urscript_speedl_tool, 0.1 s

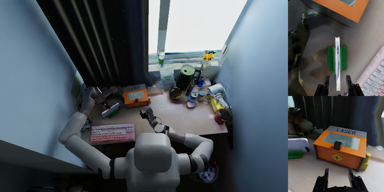R -31 1200 555, -47 38 80, 86 0 51, 43. L -322 1191 596, 16 98 11, 60 -1 -80, 37. Camera 1335, -2 87 50, 100 2 0

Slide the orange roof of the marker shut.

halt
